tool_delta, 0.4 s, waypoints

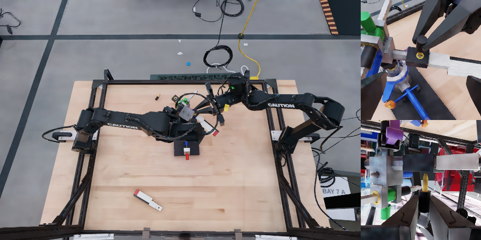R 55 808 399, -94 22 -26, 28 7 -96, 11. L 22 800 351, 40 71 58, 81 3 -59, 79. Camera 1023, -2 92 40, 100 2 0

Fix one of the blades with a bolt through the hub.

R511500503500500500489 L501499500500500501501
